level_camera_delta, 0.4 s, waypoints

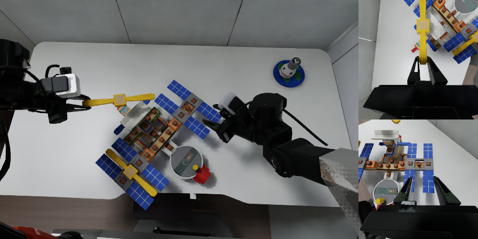R 93 555 202, -65 56 50, 60 -2 80, 49. L -245 497 212, 55 80 21, 18 14 -97, 19. Camera 690, 0 95 32, 100 0 0

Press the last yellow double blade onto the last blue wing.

R418473467499472482501 L601527487498544507481
